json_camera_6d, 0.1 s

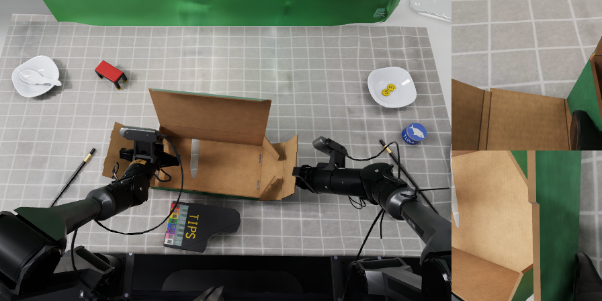R 166 68 825, -59 2 81, 77 31 56, 18. L -173 -20 870, 12 -48 87, 99 12 -6, 2. Camera 856, -2 -34 -94
{"right": {"position": [0.166, 0.068, 0.825], "rotation": [0.235, -0.951, 0.201, 0.771, 0.308, 0.557], "gripper": 0.018}, "left": {"position": [-0.173, -0.020, 0.870], "rotation": [0.079, -0.868, -0.491, 0.990, 0.125, -0.062], "gripper": 0.002}}

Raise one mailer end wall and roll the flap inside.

{"right": {"position": [0.133, 0.060, 0.812], "rotation": [0.261, -0.941, 0.215, 0.769, 0.337, 0.543], "gripper": 0.039}, "left": {"position": [-0.173, -0.020, 0.871], "rotation": [0.078, -0.868, -0.490, 0.990, 0.123, -0.061], "gripper": 0.000}}
